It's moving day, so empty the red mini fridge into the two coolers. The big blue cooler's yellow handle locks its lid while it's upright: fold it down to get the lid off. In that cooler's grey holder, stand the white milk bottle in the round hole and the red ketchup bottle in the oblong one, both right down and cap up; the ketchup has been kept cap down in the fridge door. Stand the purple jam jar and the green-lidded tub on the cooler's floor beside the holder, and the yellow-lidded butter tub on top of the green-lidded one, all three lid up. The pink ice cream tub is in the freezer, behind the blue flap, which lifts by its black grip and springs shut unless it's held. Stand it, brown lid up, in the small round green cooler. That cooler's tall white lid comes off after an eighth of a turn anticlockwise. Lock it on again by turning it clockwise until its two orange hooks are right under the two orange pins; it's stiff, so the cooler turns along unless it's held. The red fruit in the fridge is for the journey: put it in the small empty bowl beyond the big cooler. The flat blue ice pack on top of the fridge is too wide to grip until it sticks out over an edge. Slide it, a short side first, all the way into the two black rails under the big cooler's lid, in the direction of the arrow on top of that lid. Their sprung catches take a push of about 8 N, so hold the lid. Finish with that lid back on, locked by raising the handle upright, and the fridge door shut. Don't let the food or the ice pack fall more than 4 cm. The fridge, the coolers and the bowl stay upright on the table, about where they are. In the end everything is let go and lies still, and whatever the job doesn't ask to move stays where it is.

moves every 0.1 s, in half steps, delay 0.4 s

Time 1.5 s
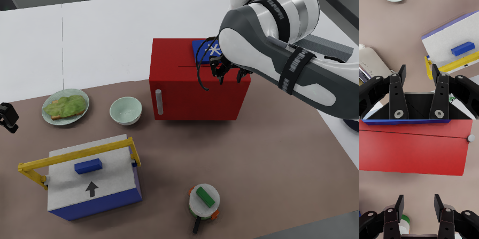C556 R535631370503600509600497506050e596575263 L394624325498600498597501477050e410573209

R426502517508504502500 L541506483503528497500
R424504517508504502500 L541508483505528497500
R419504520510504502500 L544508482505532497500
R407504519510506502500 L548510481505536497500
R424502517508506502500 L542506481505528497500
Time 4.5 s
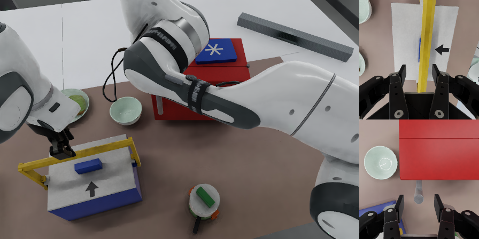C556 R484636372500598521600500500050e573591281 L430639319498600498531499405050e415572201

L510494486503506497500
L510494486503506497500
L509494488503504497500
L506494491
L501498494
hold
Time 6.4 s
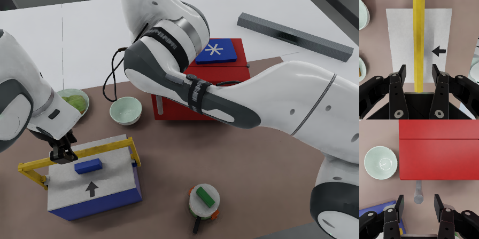C556 R484636372500598521600499500050e574591281 L432638317500600500527500404050e415572198

R503534495 L502532499
R503508495 L502512500
R503496497
R500496498
hold
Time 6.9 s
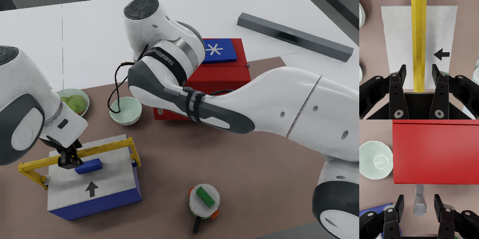C556 R483649372501598520600498502050e574590281 L432648317500600500527500404050e415572198

R500502500501502504460 L502502500500500500460
R500504502500502502460 L502502500500500500460
R500502500500502502460 L502502500500500500460
R498500500498502501467 L500502500500500500466
R502500500498500500481 L500502500500500500480
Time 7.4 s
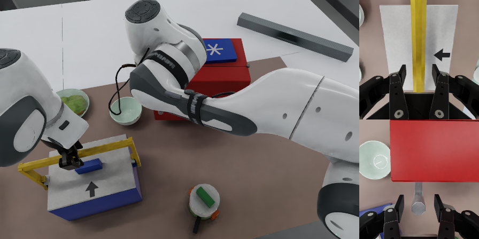C556 R484649371501598521600499501049e575589280 L432648317500600500527500404050e415572198

R502500500498500500481 L500502500500500500480
R502500500498500500481 L500502500500500500480
hold
hold
hold
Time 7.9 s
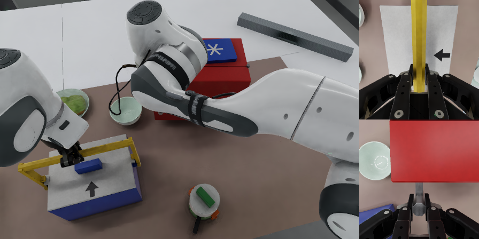C556 R483649371500598521600500501019e577588279 L432648317500600500527500404021e415572200

hold
R513500472498492500490 L495506521496500499490
R524500444498482500490 L487508544494500499490
R531500431498476500490 L484510556492500498490
R542500413500470500490 L480518575490500498490
R550500403502466500490 L476526591490500498490
R551500409502468499490 L476530591490500498490
R557500409504468499490 L473540596490500498490
R563500410504468499490 L473548596490500498490
R559500418504472499490 L475550587490502498490
R567500418504470501490 L476558581490502500490
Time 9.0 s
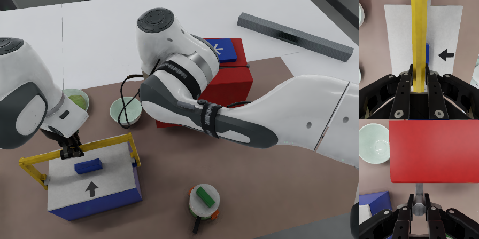C556 R488649359496598519599501516019e583581270 L430649323502600495527494404022e414573208

R573500419504470501490 L478562573488502499490
R569500426504472501490 L481558561487502501490
R575500430504472499490 L482562555487504501490
R579500431504470499490 L484566550487504501490
R575500438504472501490 L484560541487504501490
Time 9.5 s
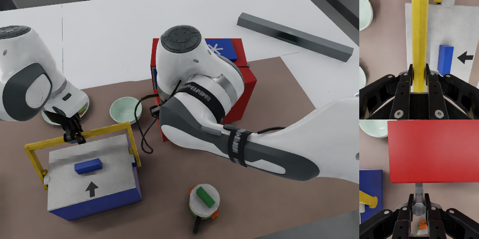C556 R497649346493598518594501534019e593574256 L427655336505599491528490405023e413577223

R581500439506472501490 L485566536485504501490
R586500441506470501490 L486570532485504503490
R581500448506472501490 L487564528487504503490
R586500449506472501490 L488572524487502503490
R592500452506470501490 L489578520487502501490
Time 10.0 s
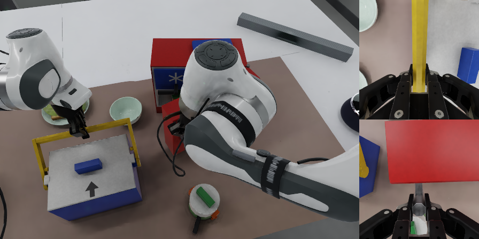C556 R509649334490598516586501550020e601571241 L425666344507599485528484405021e411583235

R584500459506474501490 L490574516487502501490
R590500460506472501490 L491554510489502502490
R598500462504470501490 L492534506493502504490
R590500466504472499490 L493516502495502505490
R598500470504472499490 L494504501
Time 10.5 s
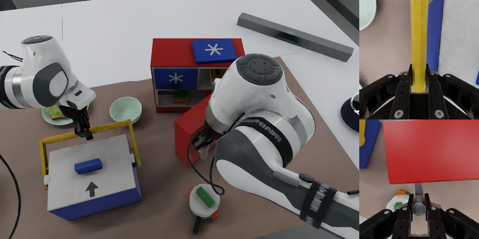C556 R522649326486598514576501565020e611572228 L424677348508598480527478406022e411589244

R603500474504470499490 L494500501
R596500478504472501490 L494500501
R601500483504472501490 L494500501497502503520
R604500486504472501490 L494500501497502503520
R595500490504474499490 L494500501497500503520
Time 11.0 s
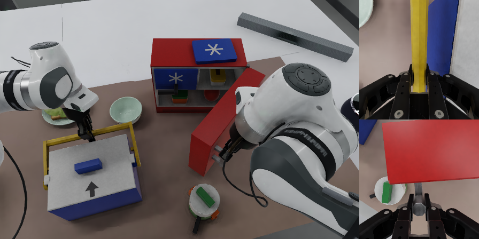C556 R536649320484598512563501578020e620575217 L424681349509597478526476407022e410591247

R600500495504474499490 L496498501500500502515
R603500498505472497490 L495494503
R597500501505474497490 L495492503
R601500506505474497490 L496492501
R604500511505472497490 L496494499
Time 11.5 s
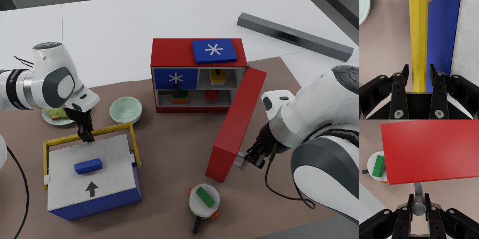C556 R552649317480598508548502588020e629580210 L424682349507597476525475407042e411592248

R598500513505474497490 L495498497
R601500518505474495490 L494480501
R603500523505472495490 L495460505
R595500523505474495490 L494452507
R600500530503474495490 L498438508
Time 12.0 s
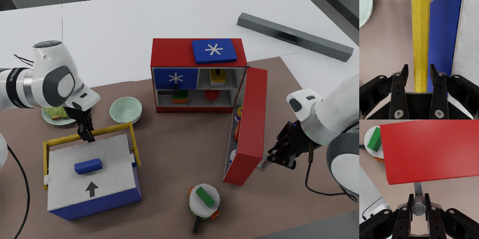C556 R568649317478597505531502595020e635584206 L424681350507597476525476406043e411592248

R603500535504472493490 L499432504
R596500536504474493490 L500436502
R601500543502472490490 L504434493504498501500
R604500548503470488490 L506432483
R597500548501472488490 L510438478506500501500
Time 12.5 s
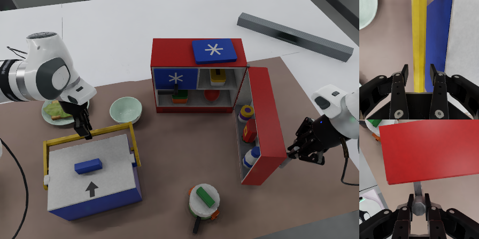C556 R582649320475597502514501599020e640586206 L423673350507597476526475407043e410592248

R596500552499472487490 L517440455508500502508
R597500558499470485490 L524444434512500503508
R595500560499472485490 L527452416513500505508
R593500566499472485490 L530470400517500506500
R592500570499472485490 L531488390519500505500
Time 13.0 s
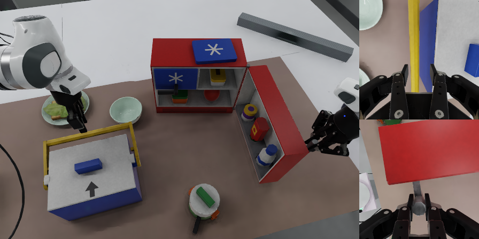C556 R596649326473596501498499600020e642585209 L422661350506598479526478406043e411589244

R591500574499472485490 L531504382521500505500
R577502564499478485490 L524510401517500504500
R576502568500478484490 L523514398517498504500
R575502572502478484490 L524514401520498503500
R574502576502478484490 L528516402520498503500
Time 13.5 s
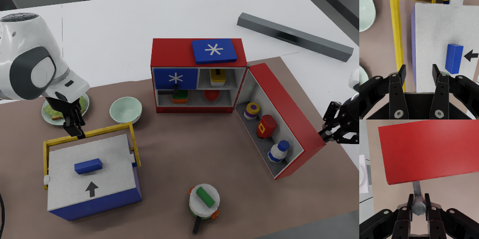C556 R608649334473596496480498598020e642582217 L427654337503599487526486404051e413580228

R571502573502480484490 L526514410518498502500
R567502572502482484490 L521510431515498499500
R561502570502484484490 L513508454511498498500
R556502565502486484490 L510508474507498498500
R549502561501488486490 L512508486505498495500
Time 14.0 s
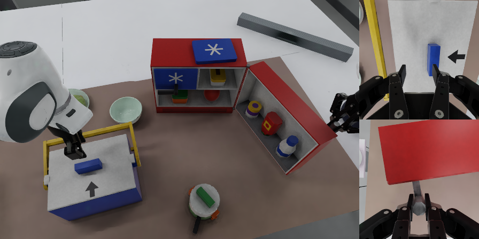C556 R616649341473596493467498594020e641579226 L431655322499600495526496404051e414573209

R544502556501490486490 L513508491505498495500
R539502551501492488490 L512508493505498495500
R536502546501494488490 L511506490
R534502545500494490490 L509500488
R534502545500494490490 L506496491
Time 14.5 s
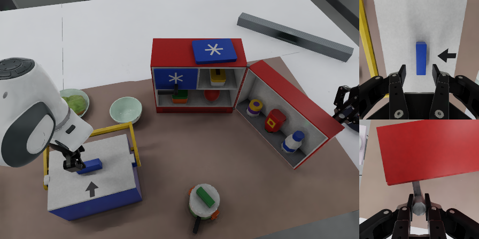C556 R621649347476597491459498591020e639577233 L431655318498600498526499404051e415572201

R531502541500496490490 L503494495
R528502536500498490490
R525502531500500490490
R524502528500500490490 L501504504
R522502528500502490490 L501504504
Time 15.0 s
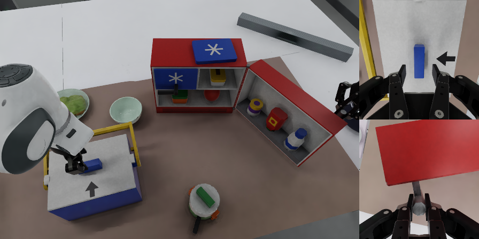C556 R624649351477597490455498589020e637576237 L432656317500600500527500404051e415572199

R522502528500502490490 L501504504
R521502526500502490490 L501502504
R518502521502500492490 L501502504
R511502513501500494490 L501502504
R507502506 L501502504
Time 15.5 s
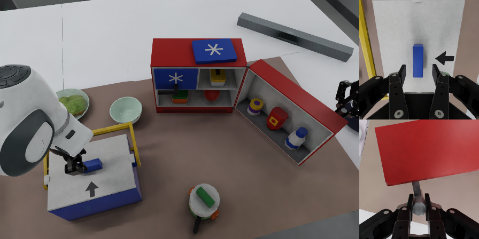C556 R625649352478597490454499589020e636575239 L432656316500600501527501404051e415572198

L501502504
L501502504
L501502504
L501500504
L501500504
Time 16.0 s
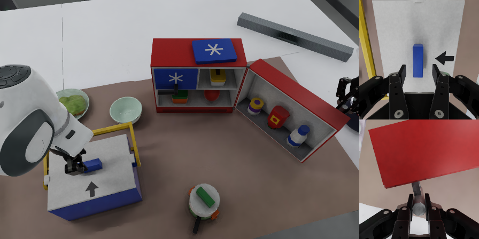C556 R627649355482598490455501589021e633574242 L432656316500600501527500404051e415572198

L501498502
L501496502
L501496502
R501500496
R501500496
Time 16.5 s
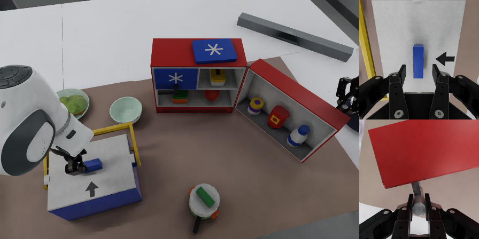C556 R627649355482598490455501589021e633574242 L432656317500600500527500404051e415572199

R499500496
R499500496
R499500496
R499500494
R499500494
R499500494
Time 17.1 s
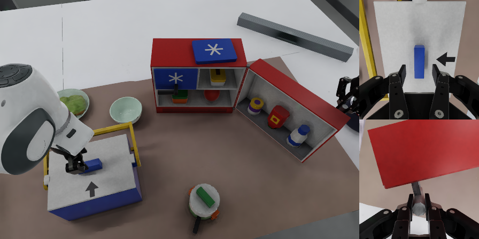C556 R627649355481598490455500589021e633575242 L432656317500600501527500404051e415572199

R499500494
R499500494
R499500494
R499500494
R499500494499500498530 L498524500
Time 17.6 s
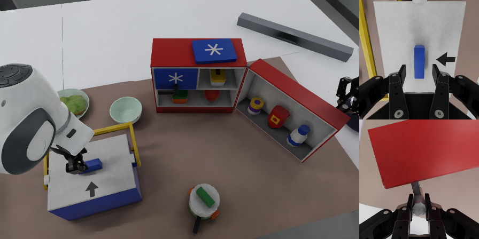C556 R627649355481598491455499589021e634575241 L432656317500600501527500404051e415572199

R499500494499500498530 L500550500499500504500
R499500494499500498530 L500574500
R491498496498500501521 L500588502501500506500
R481492502499500504509 L497568503501500506500
R479490503 L493542502502502507500
R481460504 L489518503504502507500
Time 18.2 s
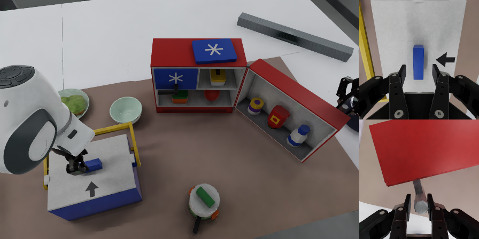C556 R629650354483598491455500589041e634575241 L433660317500600499527499404051e415572200

R485432503 L487504503506502508500
R485406501500500502530 L487502501507502506500
R484392500500500500530 L487502501507502506500
R485416501500500502529 L490502498505502505500
R462438497504496493517 L493502494503500505460
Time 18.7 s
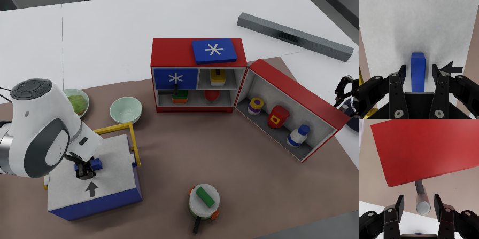C556 R628647355483598491454500589050e634575240 L434668317500600496528497404051e415573204

R438456491510494484500 L496498493501500502460
R431466487511494478500 L498496493502500500460
R422476481515492473500 L497496495502500500466
R422488481520490470500 L497496495502500500478
R439500487516492475500 L497496497500500500478
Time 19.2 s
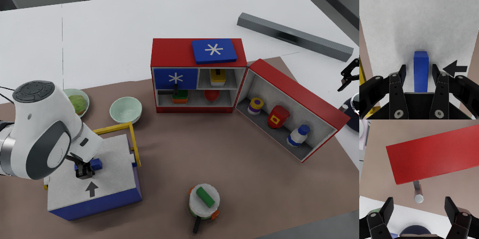C556 R623633355486599495453498588080e634575238 L433669318497600499527499404035e415573204

R437510489519492472500 L497496497500500500478
R436518493522492468500 L499496498
R433530496525490463500 L499466498
R431542496526490461500 L499436498
R455540497519492472500 L498434500
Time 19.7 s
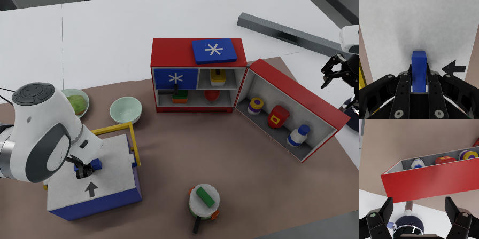C556 R607627352504600505448497585080e634575233 L433669317497600499527500404023e415572202

R463550501519492472500 L502414492
R468556507520492468500 L506402485
R480546507514494475500 L505420489
R478550505514496477500 L517442465
R483550510514496477500 L526466443
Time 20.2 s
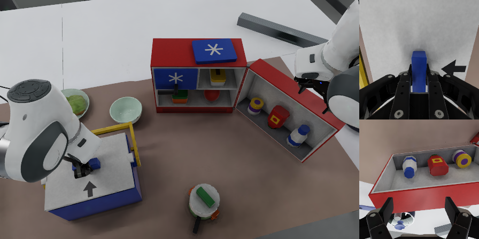C556 R594631351525594522443496582080e632575229 L433663316497600500527501404023e416572200

R482554514514496475500 L537480423
R487548513509496480500 L533486430
R486556517510498478500 L535488422499500494490
R488562524510498476500 L537488416499498494490
R485574527513498472500 L541488407499498494490
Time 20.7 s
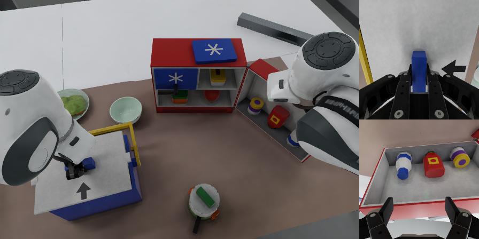C556 R588638351538586535439495579080e630575228 L434655309495600500527501404023e416572192

R488566526508498477500 L537486425499498494490
R488572526508498477500 L537484423499500494490
R489574530510498476500 L538484419500500492490
R489582530513498472500 L543486409500500492490
R491572527510500478500 L536486426500500492490
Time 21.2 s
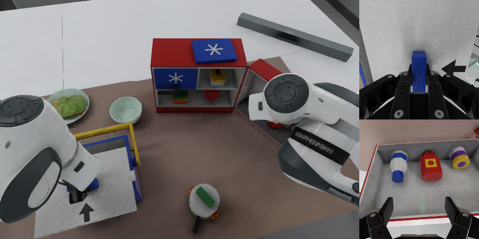C556 R584647351548576544437495577080e626574229 L439656295494600499527501404023e416574180

R491578527508500475500 L537488423501500494490
R492580531510498474500 L538492419501500494490
R490590533513498472500 L545494408499500494490
R493578527508500477500 L538492427499500494490
R497558522501500486500 L534512436501500494490
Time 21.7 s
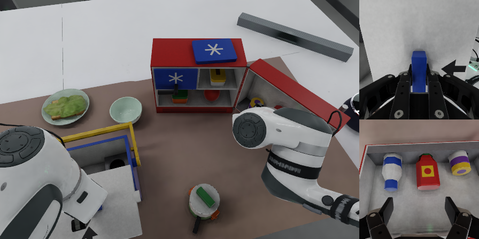C556 R581657353556565552435496576080e618572234 L443656282495600499527501404023e415577167

R501534521498502491500 L532532446502500492490
R505516522497502495500 L529532458500500492490
R505508520 L527548474502500492490
R504508519 L526558488502500492490
R502510519 L526542496502500492490
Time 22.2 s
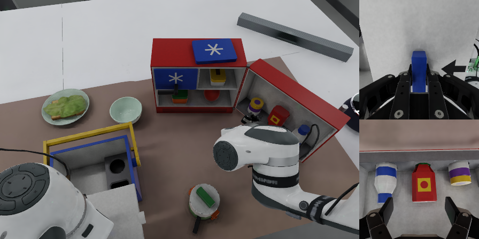C556 R580667354562555557434497575080e611571241 L447660269494600499527500404023e413581157

R498510516 L525550498502500492490
R497510512 L527556500502500492490
R496506507 L528542503502500492490
L528552503500500492490
L532560504498500491490
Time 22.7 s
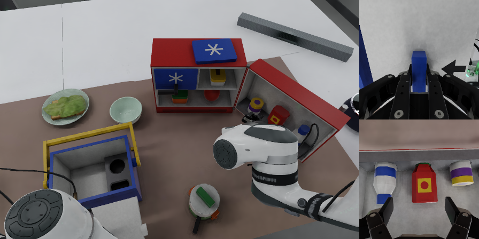C556 R581668356563554556435498576080e609571242 L446673265494600499527501404023e412582155

R501496496 L534546506498500493490
R503496497 L534550506496500493490
R503496495 L535544507496500493490
R503496495 L535540508496500493490
R503496495 L535536507498500493490
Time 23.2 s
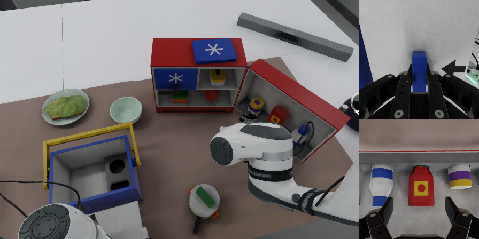C556 R580669357563554555434500576080e607571245 L446685265494600501527503404023e413581156

R503496495 L535530507498500493490
R503496495 L535524507498500491490
R503496495 L535516507498500491490
R503496495 L535512507498500491490
R503498495 L535506507498500493490
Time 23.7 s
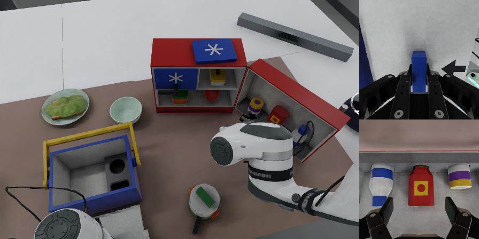C556 R580669357563554555434500575080e607571245 L446694265494600501527502404023e414579161

R503500495 L535506507498500493490
R503502495 L534508506498500493490
R503504495 L533508508498500493490
R503504497 L533504508498498493490
L533500508496498493490
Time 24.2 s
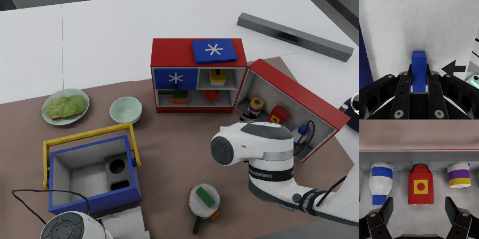C556 R580668357563554556434499575080e608571244 L446698265494600501527502404023e414578164

L534498506496498493490
L534496506498498493490
L534496506498498493490
L534496506498498493490
L529496507498500493490
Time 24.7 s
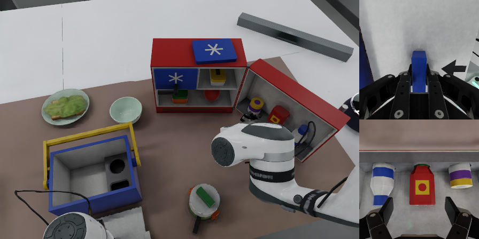C556 R580669357563554555434500575080e608571244 L446700265494600501527502404023e415577165

L523496508
L515496508
L507496506
L501496502
L498496500
L494498499
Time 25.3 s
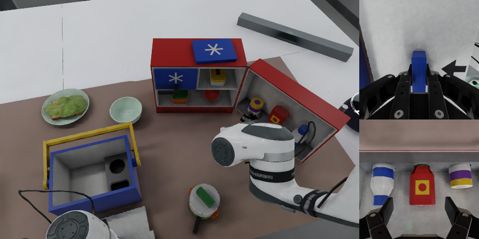C556 R580668357563554555434500575080e608571244 L450700265497600500527500404023e415577167

L494498499
L494498499
L494498499
L494498499
L494498499
L494498499
L494498499
R516506520 L502500499
R531514541 L509502498
R543524554 L509502498500500500528
R547532559 L509502498500500500528
R544544556 L509502498500500500528
